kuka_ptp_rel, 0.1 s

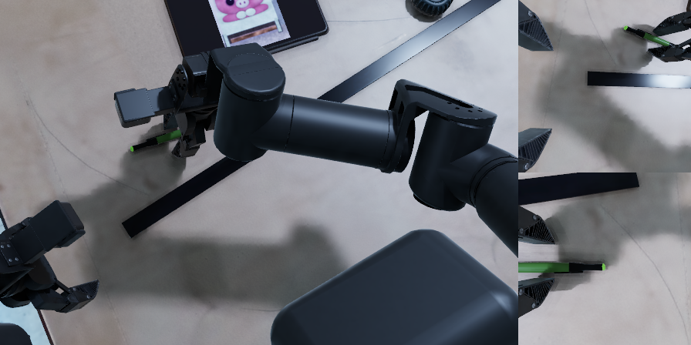R joints -44 -6 59 -80 24 60 67, 467 71 14, 4 34 -94, 99 -11 0, 42. L joints 6 66 -4 -137 -6 51 -76, 321 271 131, 5 -34 -94, -99 -16 0, 89. Camera 139 69 1059, 20 -9 -98, -43 -90 0

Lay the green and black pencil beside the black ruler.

R: PTP_REL {A1 -0.48, A2 -0.38, A3 0.23, A4 -1.49, A5 0.18, A6 1.41, A7 1.17}
R: GRIP(42.5)
L: GRIP(90.0)
